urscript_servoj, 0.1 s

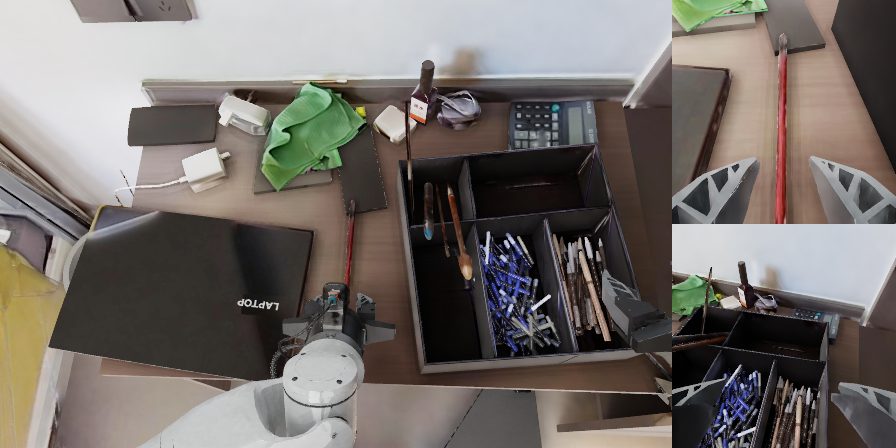R joints -119 -78 124 -134 0 49 48, 356 -295 236, 77 24 -59, 29 -96 -1, 79. L joints 77 -59 -25 -107 -67 16 65, 368 50 46, 65 -4 -76, -3 -100 2, 35. Camera 170 -3 843, 37 8 -93, 4 -100 -7
servoj([-2.0732, -1.3662, 2.1571, -2.3443, -0.0081, 0.8562, 0.8403]) # right
rq_move(0) # right
servoj([1.3434, -1.0280, -0.4290, -1.8594, -1.1767, 0.2714, 1.1413]) # left
rq_move(143) # left

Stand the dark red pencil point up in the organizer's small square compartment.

servoj([1.3508, -1.0215, -0.4139, -1.8491, -1.1513, 0.2595, 1.1340]) # left
rq_move(146) # left
